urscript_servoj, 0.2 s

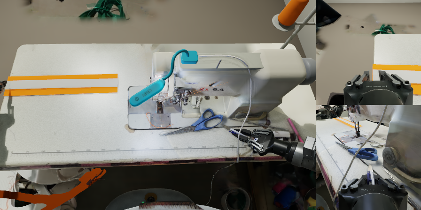R joints -96 57 48 88 12 10 -65, 322 -302 6, 52 71 -48, 81 -59 0, 16. L joints 79 -25 -21 -83 -69 23 -4, 533 543 35, 71 5 -70, 6 -100 0, 24. Camera 99 26 756, 41 -6 -91, -5 -100 5
servoj([-1.6669, 0.9865, 0.8332, 1.5368, 0.2012, 0.1723, -1.1342]) # right
rq_move(215) # right
servoj([1.3812, -0.4299, -0.3679, -1.4553, -1.2128, 0.4058, -0.0699]) # left
rq_move(195) # left

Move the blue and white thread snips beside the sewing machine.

servoj([-1.6715, 0.9825, 0.8386, 1.5457, 0.2066, 0.1654, -1.1361]) # right
rq_move(244) # right
rq_move(194) # left
